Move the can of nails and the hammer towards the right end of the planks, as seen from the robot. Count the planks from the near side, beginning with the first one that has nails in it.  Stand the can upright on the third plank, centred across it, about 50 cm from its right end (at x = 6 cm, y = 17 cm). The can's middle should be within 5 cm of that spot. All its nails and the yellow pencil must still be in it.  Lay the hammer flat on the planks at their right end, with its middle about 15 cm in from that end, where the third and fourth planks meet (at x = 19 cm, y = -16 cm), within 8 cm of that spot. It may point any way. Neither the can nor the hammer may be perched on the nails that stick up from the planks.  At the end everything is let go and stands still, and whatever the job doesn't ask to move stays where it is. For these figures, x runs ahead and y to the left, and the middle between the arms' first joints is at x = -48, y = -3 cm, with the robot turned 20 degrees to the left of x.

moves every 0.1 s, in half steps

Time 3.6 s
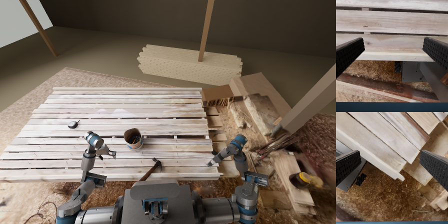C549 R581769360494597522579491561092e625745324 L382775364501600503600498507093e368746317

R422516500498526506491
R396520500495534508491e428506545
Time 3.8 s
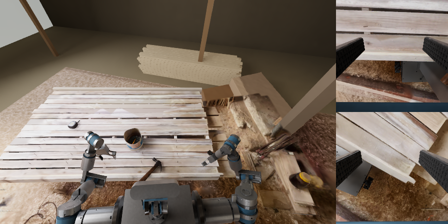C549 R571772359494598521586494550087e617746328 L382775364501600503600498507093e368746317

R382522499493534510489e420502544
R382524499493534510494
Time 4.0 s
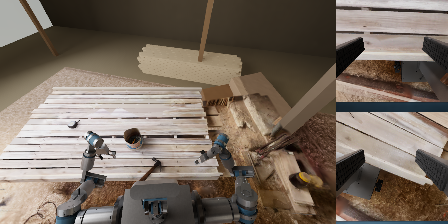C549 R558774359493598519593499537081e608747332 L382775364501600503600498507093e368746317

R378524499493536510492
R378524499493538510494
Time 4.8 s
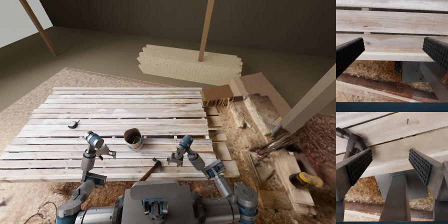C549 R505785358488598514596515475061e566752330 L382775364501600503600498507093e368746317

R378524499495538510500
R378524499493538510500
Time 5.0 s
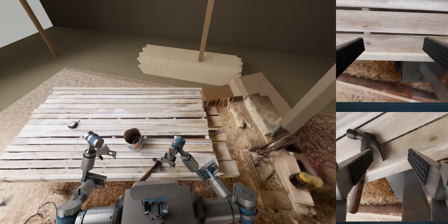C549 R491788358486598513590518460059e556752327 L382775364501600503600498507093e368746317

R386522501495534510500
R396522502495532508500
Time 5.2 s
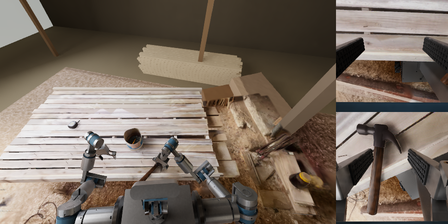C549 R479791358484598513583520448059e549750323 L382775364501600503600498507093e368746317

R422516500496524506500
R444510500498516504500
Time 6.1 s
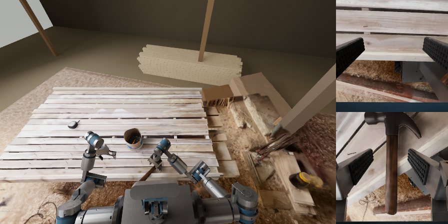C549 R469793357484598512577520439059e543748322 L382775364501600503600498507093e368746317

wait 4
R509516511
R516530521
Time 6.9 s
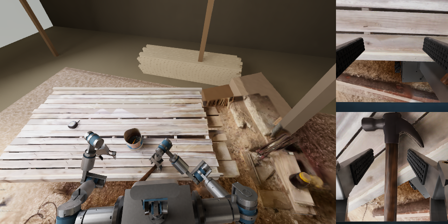C549 R470801361484598513577521440056e546750322 L382775364501600503600498507093e368746317

R495550508500500500493e520510504
R496536504e517504507
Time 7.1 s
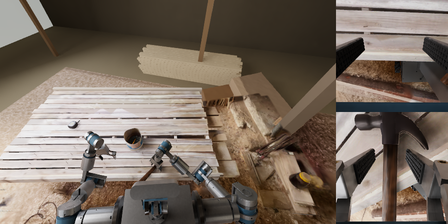C549 R470806361484598513577521440052e548751322 L382775364501600503600498507093e368746317

R496530506
R496526504
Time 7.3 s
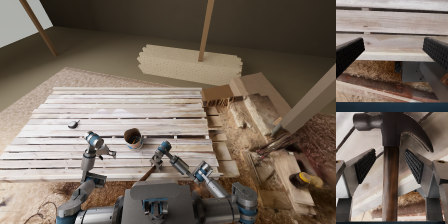C549 R469809362484598513577521440051e549752322 L382775364501600503600498507093e368746317

R498514502500500500460
R500504500500500500460
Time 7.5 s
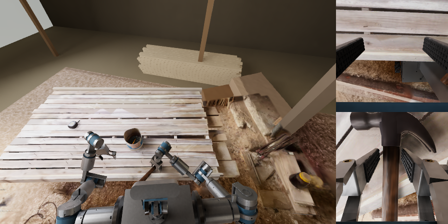C549 R469810362483598513577521440032e549752322 L382775364501600503600498507093e368746317

R500500500500500500462e507496511
R500500500500500500474e507496511
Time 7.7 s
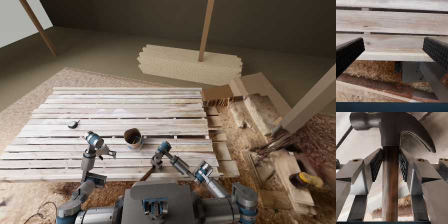C549 R469810362484598513577521440027e549752323 L382775364501600503600498507093e368746317

R502500502500500500474
R500500500500500500474
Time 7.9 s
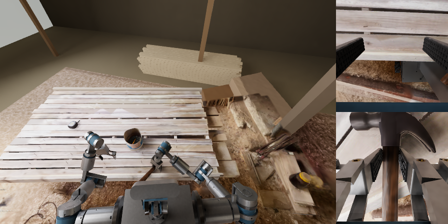C549 R469810362483598513577521440027e549751323 L382775364501600503600498507093e368746317

hold
R500484500
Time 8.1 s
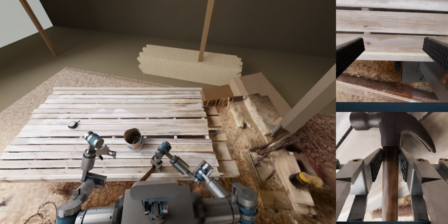C549 R469810362484598513577520440027e549751323 L382775364501600503600498507093e368746317

R500466500
R504446502
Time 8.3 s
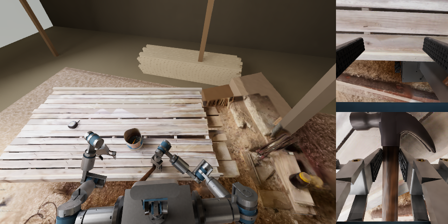C549 R470806362484598513577520440027e549750325 L382775364501600503600498507093e368746317

R504432502
R515438509
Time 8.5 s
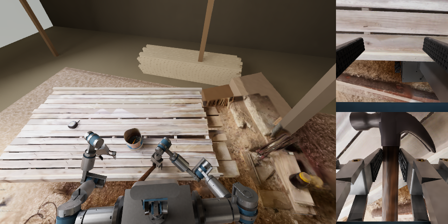C549 R471798362484598512577520440027e548747327 L382775364501600503600498507093e368746317

R527450514
R517474509
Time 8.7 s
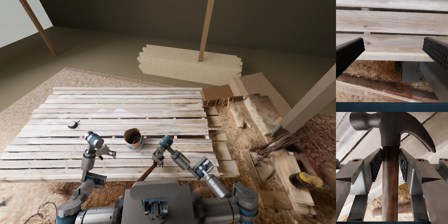C549 R473794364484598513577520439027e549746329 L382775364501600503600498507093e368746317

R504494504
hold
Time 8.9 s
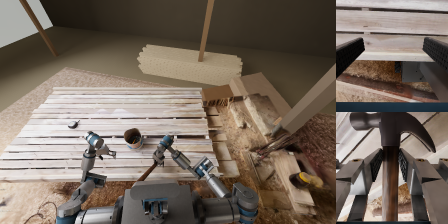C549 R474794364484598513577520439027e549746329 L382775364501600503600498507093e368746317

hold
R521498510500512500490
R546498522500524498490
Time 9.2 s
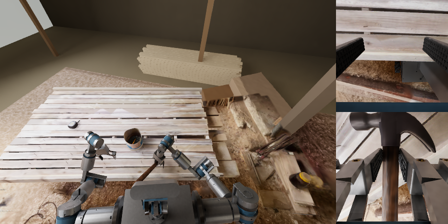C549 R476793365485598513573520435027e550746329 L382775364501600503600498507093e368746317

R577500538500538496490
R599500548500548494490
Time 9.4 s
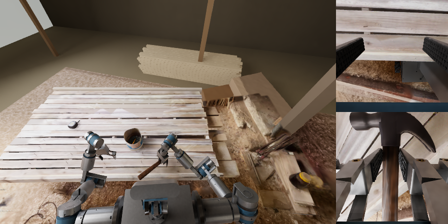C549 R486793370489598516562519424027e554748330 L382775364501600503600498507093e368746317

R610498553498552494490
R618498555498556494490
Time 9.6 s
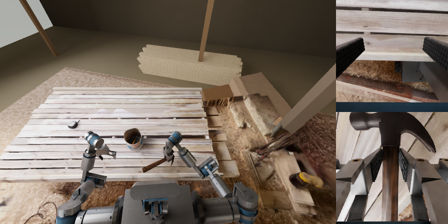C549 R498793375495598516545517413027e558748331 L382775364501600503600498507093e368746317

R618498557500558494490
R618498557500558494490
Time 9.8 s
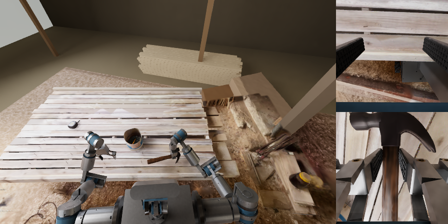C549 R511793382501599517525516405027e562748333 L382775364501600503600498507093e368746317

R620498555498558494490
R618498555498556494490
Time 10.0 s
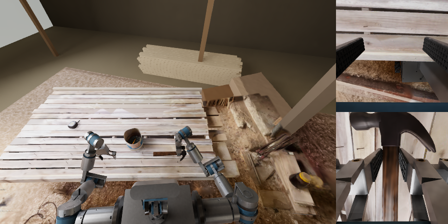C549 R523793388507599516504515401027e566748334 L382775364501600503600498507093e368746317

R616498557501556492490e523492514
R616496557501558492490e519488513
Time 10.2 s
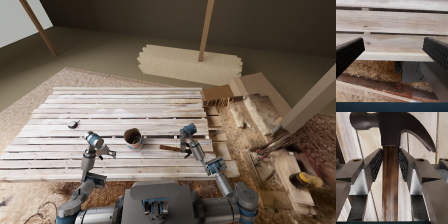C549 R536793394513598514483516403027e569747336 L382775364501600503600498507093e368746317

R618496555500558494490
R618496555500558494490
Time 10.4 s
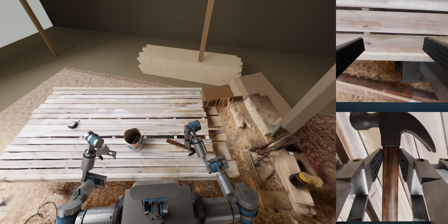C549 R549793400518598509462516409027e572744339 L382775364501600503600498507093e368746317

R616498555498556494490
R614496555500556494490
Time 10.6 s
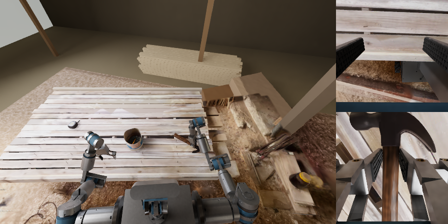C549 R562793406522597505443517419027e575741342 L382775364501600503600498507093e368746317

R593516545500546494490e511474519
R571538536500534496490e503484510
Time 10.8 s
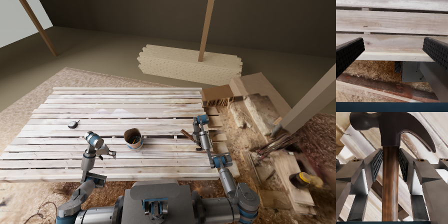C549 R571796410525597501431518430027e576738344 L382775364501600503600498507093e368746317

R537560519500520498490
R512574507
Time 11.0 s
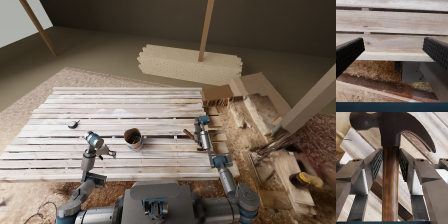C549 R575803412525597500428519434027e576739343 L382775364501600503600498507093e368746317

R502558502
R500536500
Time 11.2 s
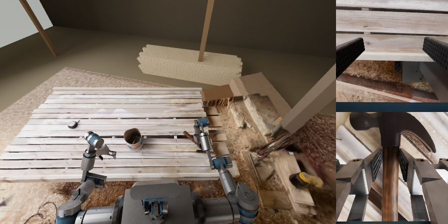C549 R575809412525597499428518434027e576741342 L382775364501600503600498507093e368746317

R500526502
R500522500
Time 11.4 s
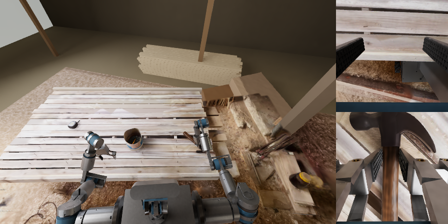C549 R575811412525597500428518433027e576741341 L382775364501600503600498507093e368746317

R498510502
Re490502497
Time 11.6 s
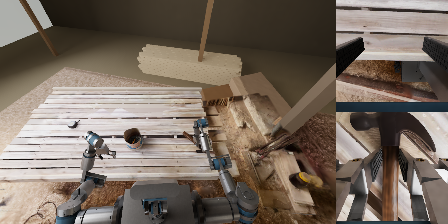C549 R575811412525597500428519434027e576741341 L382775364501600503600498507093e368746317

hold
hold
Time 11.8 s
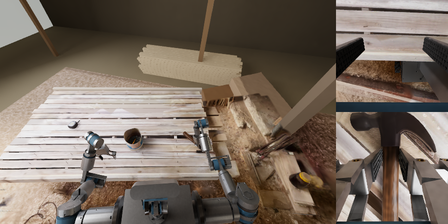C549 R575811412525597500428519434027e575742341 L382775364501600503600498507093e368746317

hold
R500500502500500500521
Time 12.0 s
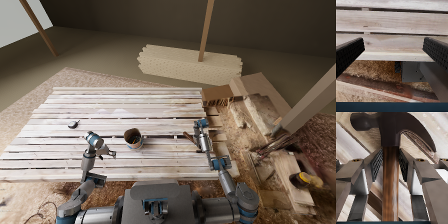C549 R575812412525597500428519434027e575742341 L382775364501600503600498507093e368746317

R500500502500500500521
R500498502502500500518
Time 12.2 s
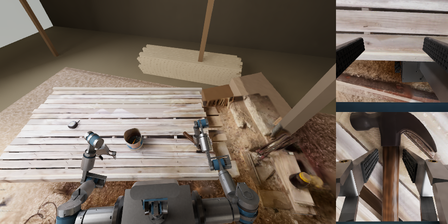C549 R575812412525597500428519434043e575742341 L382775364501600503600498507093e368746317

R500496500
R494480500
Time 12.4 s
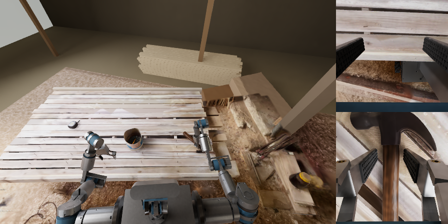C549 R574811412525597500428519434045e575742341 L382775364501600503600498507093e368746317

R490462499
R484438501
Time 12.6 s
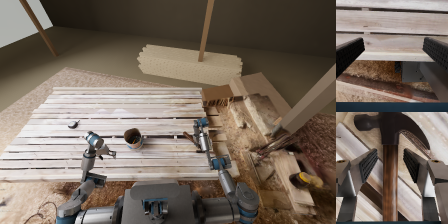C549 R573806412525597500427519434045e574740342 L382775364501600503600498507093e368746317

R478420498
R481418481
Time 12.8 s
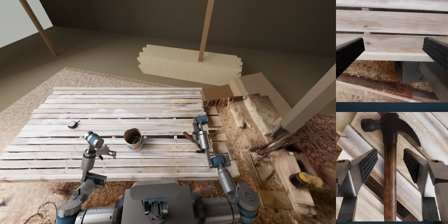C549 R571797411525597500427519434045e573738344 L382775364501600503600498507093e368746317

R487424461e484500497
R491446461e485506493
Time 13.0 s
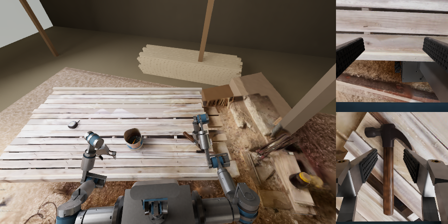C549 R570790407525597501428519434045e572738343 L382775364501600503600498507093e368746317

R497464466
R497482482
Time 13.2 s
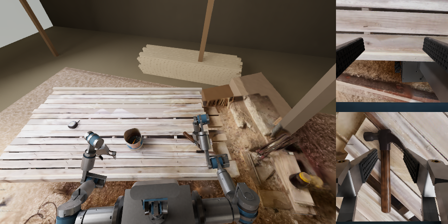C549 R569786404525597500427519434045e571738343 L382775364501600503600498507093e368746317

R500496496
hold
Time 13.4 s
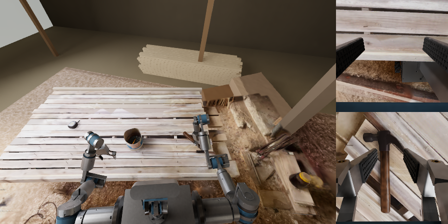C549 R569786403525597500427519434045e571739343 L382775364501600503600498507093e368746317

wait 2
L502486504500490500493
L503472508498478502493
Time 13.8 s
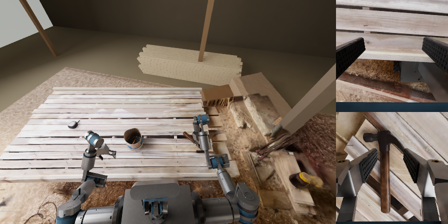C549 R569786403525597500427519434045e571739343 L383774364501600503599499512089e369745319

L512462525498466502486
L521454540498456502491e520452548
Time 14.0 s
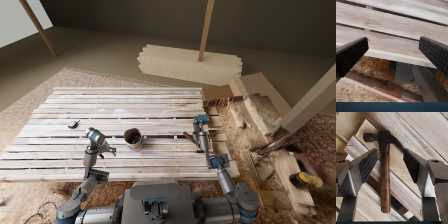C549 R569786403525597500427519434045e571739343 L384769367500600502596500528080e372741323

L535464567498454502486e520442552
L545478590498454502492
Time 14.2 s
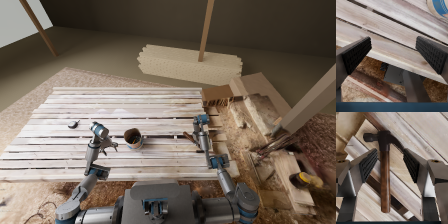C549 R569786403525597500427519434045e571739343 L388766375499600500589501545072e375735329

L550490600498458502487
L552498602498462502492
